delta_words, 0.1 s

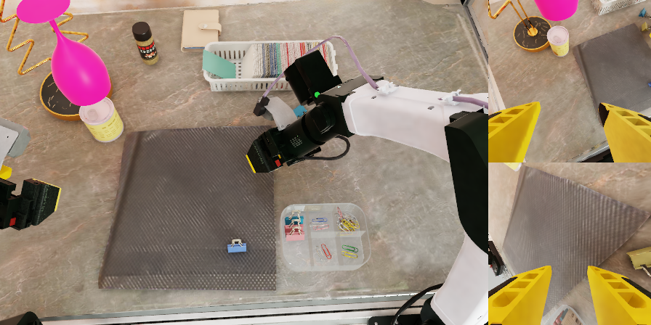R 32 655 336, -57 82 0, 70 49 52, 48. L -328 537 239, 22 82 53, 93 -1 -37, 80. Camera 703, -1 89 45, 100 1 0

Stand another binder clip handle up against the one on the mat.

R right 20 up 32 away 52 tipaway 24 ccw 8 tipleft 8 close 1 L right 0 tipaway 0 open 1
